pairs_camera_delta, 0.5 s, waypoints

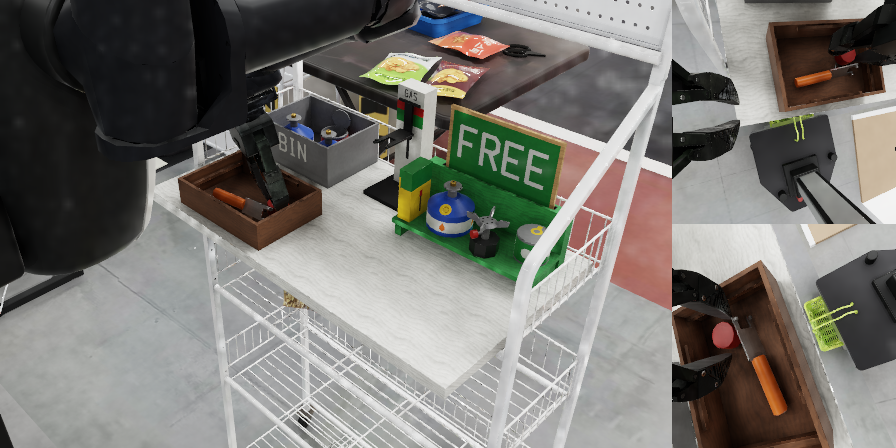R -98 -33 1186, 21 79 58, -42 -46 78, 47. L -309 -127 1245, 21 92 33, -81 35 -47, 25. Camera 720, 0 -82 -57

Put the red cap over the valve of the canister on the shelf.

R: position x=+0 y=-3 z=+1 rotation rx=+0.1 ry=+0.0 rz=+0.2 grip=-47 | L: position x=+1 y=+0 z=+0 rotation rx=-0.1 ry=-0.1 rz=+0.1 grip=+1
